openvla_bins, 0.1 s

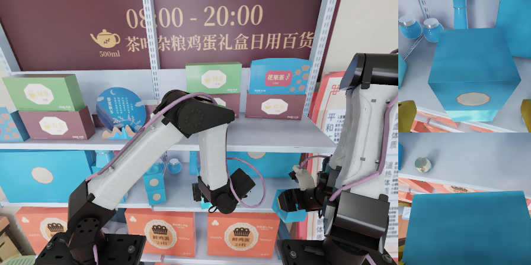R 312 234 672, -23 43 88, 97 1 25, 69. L 44 196 747, -18 -3 98, 98 -10 18, 93. Camera 670, -2 -88 -47

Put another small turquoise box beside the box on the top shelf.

126 118 118 128 124 130 77 128 128 128 128 128 128 255
